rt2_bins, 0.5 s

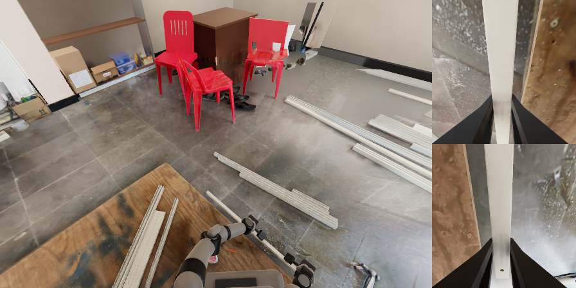R 194 -363 74, 10 -14 -99, 70 -70 17, 18. L 452 -105 68, 21 -2 -98, -70 70 -16, 18. Camera -48 72 1340, 70 1 -71, -1 -100 -3

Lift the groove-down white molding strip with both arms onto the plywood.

0 170 160 139 131 131 137 255 161 166 140 131 132 135 254
